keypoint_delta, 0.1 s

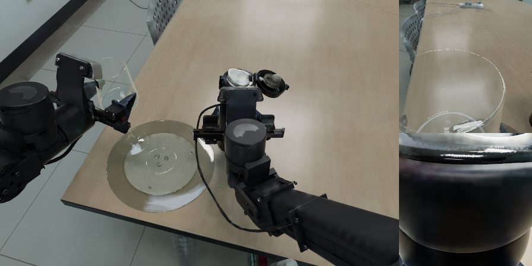R 76 437 406, 1 20 98, 100 -1 -1, 66. L -161 370 395, 43 20 88, 90 1 -45, 72. Camera 593, 0 78 62, 100 0 0

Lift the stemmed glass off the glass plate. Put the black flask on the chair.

R500500500517500500483500500 L520501527488500504521501491
